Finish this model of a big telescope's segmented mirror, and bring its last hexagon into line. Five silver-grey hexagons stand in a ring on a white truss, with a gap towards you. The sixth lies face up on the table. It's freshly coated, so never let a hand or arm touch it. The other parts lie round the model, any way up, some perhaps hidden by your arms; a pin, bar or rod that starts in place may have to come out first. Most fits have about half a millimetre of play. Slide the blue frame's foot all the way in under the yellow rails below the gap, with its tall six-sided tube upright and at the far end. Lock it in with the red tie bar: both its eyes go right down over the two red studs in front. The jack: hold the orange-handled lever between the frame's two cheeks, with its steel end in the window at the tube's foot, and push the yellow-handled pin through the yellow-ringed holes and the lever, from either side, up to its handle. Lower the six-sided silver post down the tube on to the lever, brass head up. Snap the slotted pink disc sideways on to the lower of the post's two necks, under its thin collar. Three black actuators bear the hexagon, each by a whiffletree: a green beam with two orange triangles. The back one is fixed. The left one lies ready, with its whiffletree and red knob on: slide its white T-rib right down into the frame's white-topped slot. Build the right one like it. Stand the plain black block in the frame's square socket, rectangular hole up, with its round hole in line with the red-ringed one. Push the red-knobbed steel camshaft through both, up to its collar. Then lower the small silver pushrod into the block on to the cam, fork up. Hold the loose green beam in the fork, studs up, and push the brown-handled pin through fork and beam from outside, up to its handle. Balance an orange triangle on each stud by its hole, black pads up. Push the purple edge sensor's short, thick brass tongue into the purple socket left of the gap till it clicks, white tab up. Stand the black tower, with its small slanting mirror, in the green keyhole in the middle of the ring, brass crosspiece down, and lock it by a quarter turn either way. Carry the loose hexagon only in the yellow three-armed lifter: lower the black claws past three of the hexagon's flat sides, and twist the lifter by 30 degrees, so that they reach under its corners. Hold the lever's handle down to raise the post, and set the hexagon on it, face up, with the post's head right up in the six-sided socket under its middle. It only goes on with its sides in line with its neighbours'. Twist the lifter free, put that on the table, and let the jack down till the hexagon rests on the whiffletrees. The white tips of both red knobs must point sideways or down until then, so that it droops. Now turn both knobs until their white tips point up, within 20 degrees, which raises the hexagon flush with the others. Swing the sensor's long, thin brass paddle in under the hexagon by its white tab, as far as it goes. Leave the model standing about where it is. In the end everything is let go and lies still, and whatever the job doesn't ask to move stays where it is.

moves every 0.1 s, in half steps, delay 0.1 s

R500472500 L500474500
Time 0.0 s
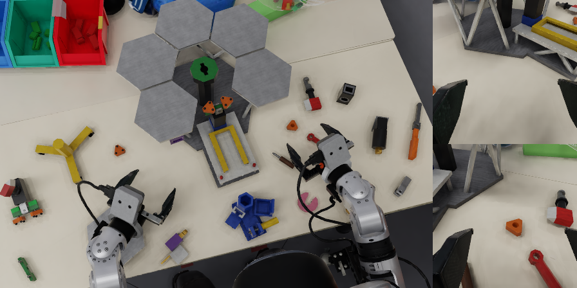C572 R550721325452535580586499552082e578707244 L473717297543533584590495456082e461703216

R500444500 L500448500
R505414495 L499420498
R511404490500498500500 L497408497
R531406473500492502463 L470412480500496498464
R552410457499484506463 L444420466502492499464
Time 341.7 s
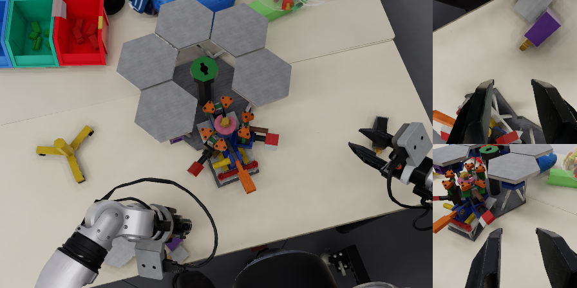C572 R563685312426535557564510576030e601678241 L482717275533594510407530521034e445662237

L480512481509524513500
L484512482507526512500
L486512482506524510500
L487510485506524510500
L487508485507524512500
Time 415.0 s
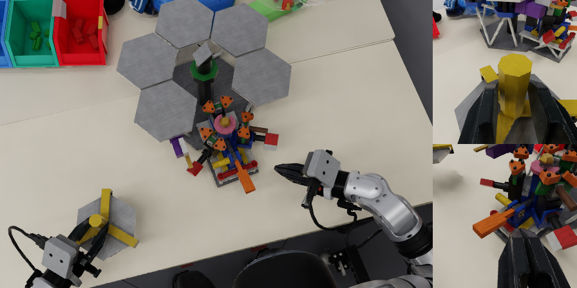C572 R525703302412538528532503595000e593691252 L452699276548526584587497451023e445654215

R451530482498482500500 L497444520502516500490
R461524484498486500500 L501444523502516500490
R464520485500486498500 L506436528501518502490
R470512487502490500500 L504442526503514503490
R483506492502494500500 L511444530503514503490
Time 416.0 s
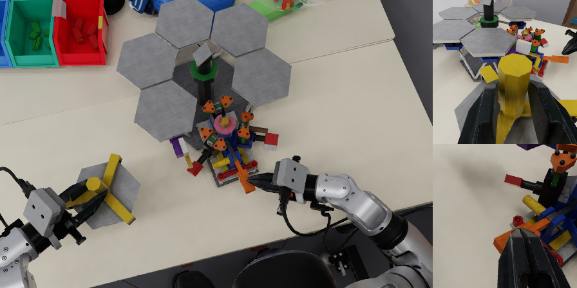C572 R516709299410539518521504598000e588695256 L459678288568525569571496430023e445654218

R497496497 L529460534503504505490
R499496498 L540462541501504504490
L535464533503504503490e494512523
L538478532e498504524
L542488537
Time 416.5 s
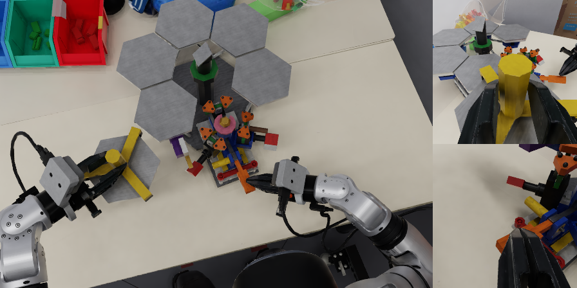C572 R515708298409538518521503598000e588695256 L465671295569526567570499429023e443660222

L540488528
L542486531
L548488539503496503490
L544484531505498503490
L544490529503496503490
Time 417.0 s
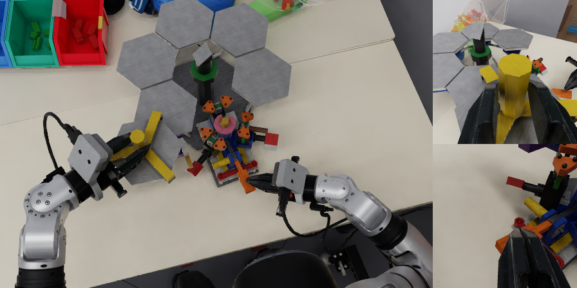C572 R515708298409538518521503598000e588695256 L477670303570526566569497428023e443663229

L553490538503494503490
L547486528506496501490
L547492528506494501490
L553494536506492501490
L549486528506496499490
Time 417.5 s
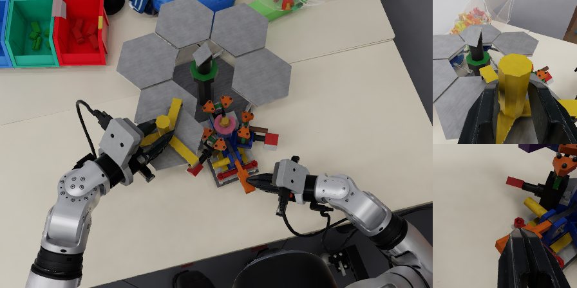C572 R515708298409538518521503598000e588695256 L487672311566528570574497432023e444666237

L549488526506494501490
L554492534506490501490
L550488524508494500490
L544488523508494500490
L537488524508492500490
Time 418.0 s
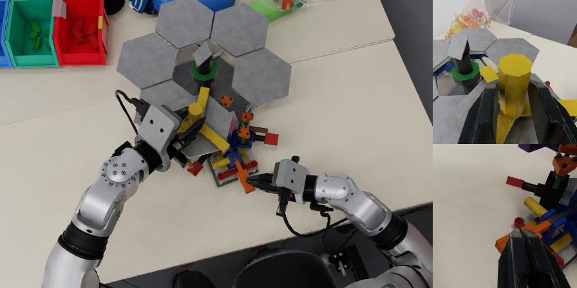C572 R515708298409538518521503598000e588695256 L496674317561529574578497437023e448669245

L546486522509496498490
L533484518508494500490
L529482515508496500490
L524482512508496500490
L522482512509498498490
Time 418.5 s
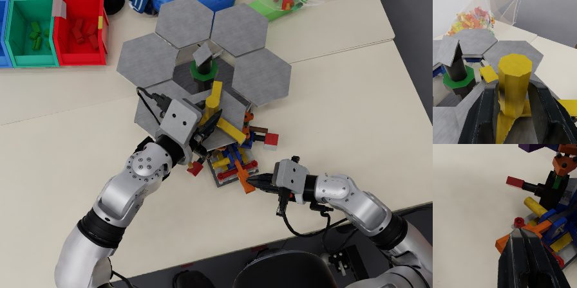C572 R515708298409538518521503598000e588695256 L504677320559529576580497439023e451671250

L518480511511498498490
L518478511511498498490
L518476511511498498490
L518476511511498498490
L515474508511498498490
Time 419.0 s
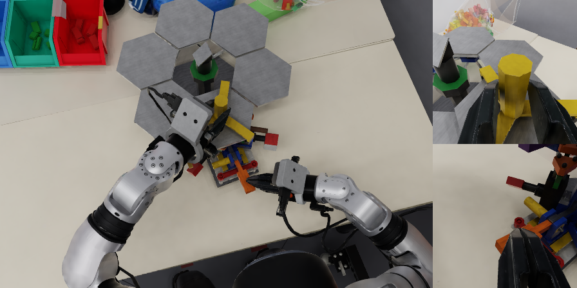C572 R515708298409538518521503598000e588695256 L507679322558530576580496441023e453672252

L509470506511500498490
L505468503513500499490
L505468503511502498490
L505468503511500498490
L505470503510500500490
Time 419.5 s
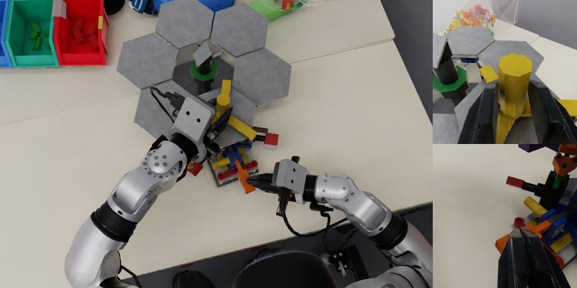C572 R515708298409538518521503598000e588695256 L508678322557529577581496441023e453672253

L503476503508500500490
L504482501506502499490
L502488500
L502494500
hold
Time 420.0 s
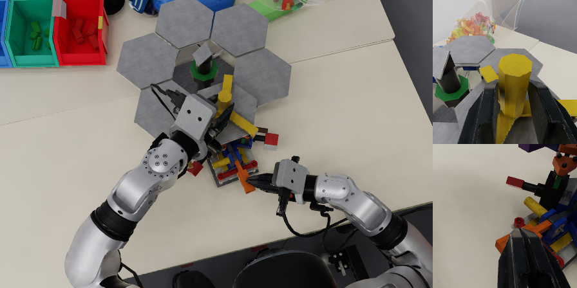C572 R515708298409538518521503598000e588695256 L508675323557526578581499441023e453672253

hold
hold
R500510502
R499518504498498501500
R499526504
R500528500
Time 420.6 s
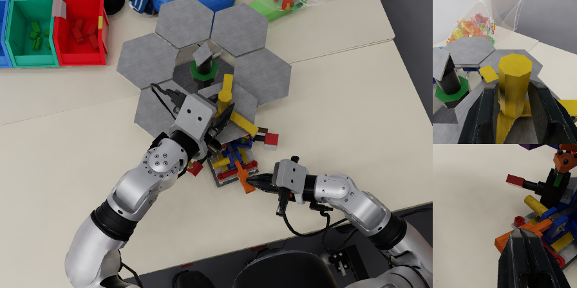C572 R515710299409538517520504598000e588696255 L508675323557526578581499441023e453672254

R500528498
R500528498
R500526498
R500524498499502498500
R500520498
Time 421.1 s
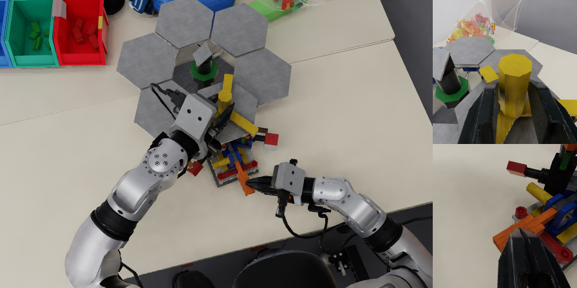C572 R515715298409537517520504598000e587697253 L508675323557526578581499441023e453672254

R503520497
R503522497497500497500
R503522497
R500516498
R500512498
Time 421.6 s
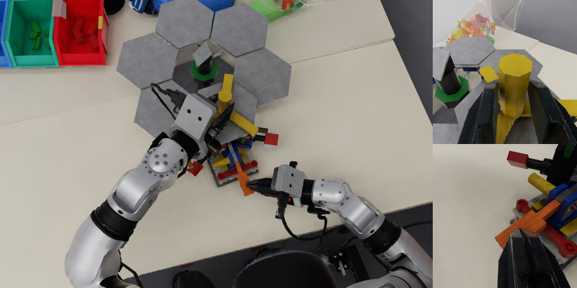C572 R516717298409538517520503598000e587697253 L508675323557526578581499441023e453672254

R500512498495502497500
R500512498495502497500
R501512496495502497500
R503512497
R503510497
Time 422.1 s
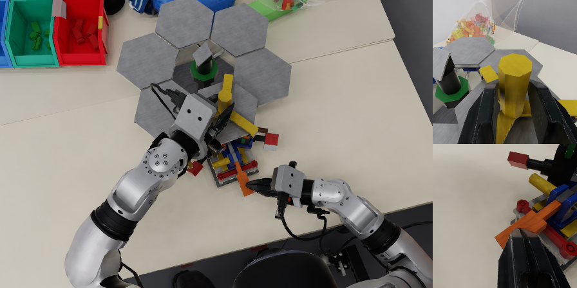C572 R516717298409538517520504598000e587698253 L508675323557526578581499441023e453672254

R503512497
R503512497 L500502498500498500490
R503512497 L499506498
R503512497 L501508496
R503512497 L499510498
R503510497 L498512500
R501510496 L498516500
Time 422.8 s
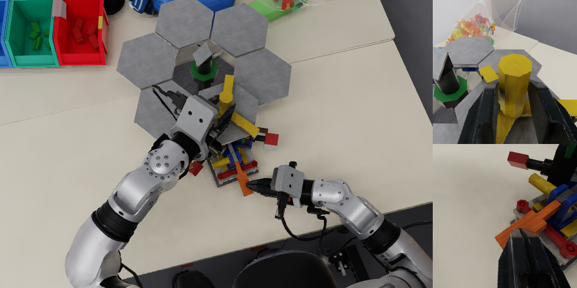C572 R516717298409537517520504598000e587698252 L509676323557525578581499441023e453672253

R500510498 L498520500
R501508496 L498524500
R501508496 L500522500
R501508496 L500520500
R502508499 L500520498
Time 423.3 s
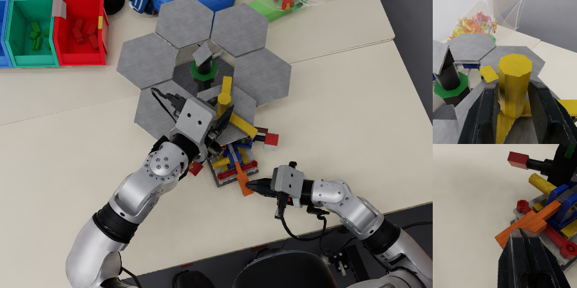C572 R516717298409537517520504598000e587698252 L508678323557525578581499442023e453674253

R502508499 L500522498
R503510497 L500522498
R502510499 L500516498
R502510499 L500512498
R502508499 L500512498
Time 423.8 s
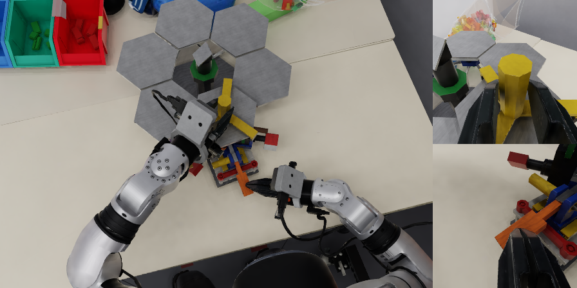C572 R516717298409537517520504598000e587698252 L508680323557525579581499442023e453675252

R502508499 L500512498
R502508499 L500510498
R502508499 L500510498
R502508499 L500508498
R502508499 L500506498
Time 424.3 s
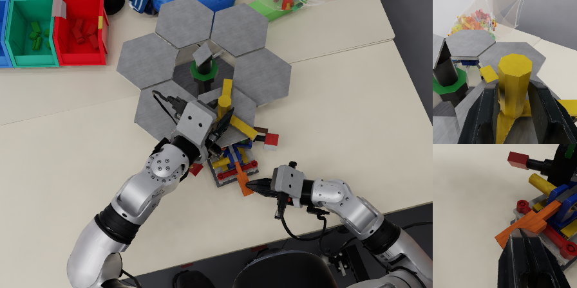C572 R516717298409537517520504598000e587698252 L508681323557525578581499442023e453675252

R502508499 L500506498
R502508499 L498506500
R502508499 L498506500
R502508499 L498504500
R502508499
R502508499
R502508499
R502508499 L500500502
R502508499 L501498502
R502508499 L501498504500492498490
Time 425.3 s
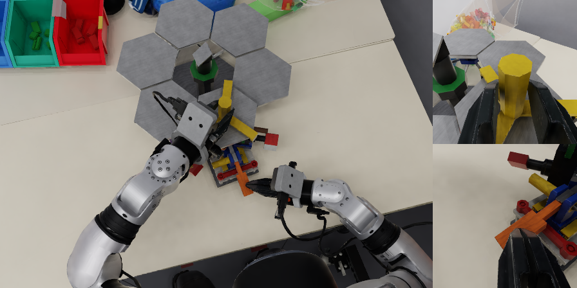C572 R516717298409537517520504598000e587698252 L508681323557526578581499442023e453675252

R502508499 L503496503500486498490
R502508499 L502496500500482498490
R502508499 L498496500500480498490
R502508499 L498496501500480498490
R502508499 L498496501500480498490
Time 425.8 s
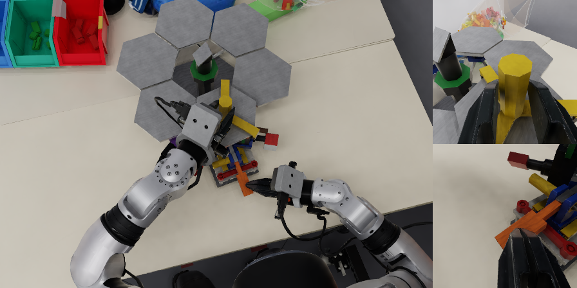C572 R516717298409537517520504598000e587698252 L508681324546526585588499452023e454676253

R502508499 L498496501500480498490
R502508499 L498496500500480498490
R502508499 L498496500500486498490
R502508499 L500496498
R502508499 L502496500
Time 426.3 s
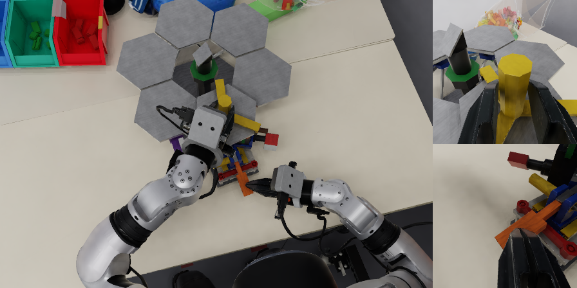C572 R516717298409537517520504598000e587698252 L507681324536526590593499463023e456678254

R502508499 L504496499
R502508499 L504496499
R502508499 L500496500
R502508499
R502508499
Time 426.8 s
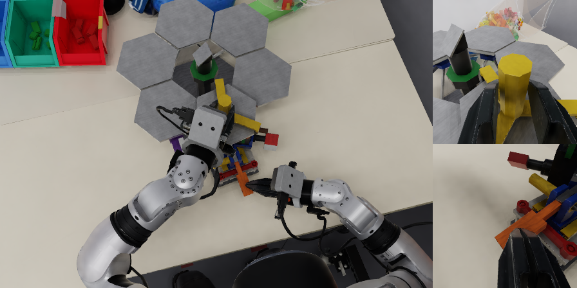C572 R516717298409537517520504598000e587698252 L507681324536525590593499464023e456678255

R502508499
R502508499
R502508499 L502500499
R502508499 L505500497
R502508499 L504500499498492500490
R502508499 L500500500498486500490
R502508499 L500500500500482500490
R502508499 L498498500501480502490
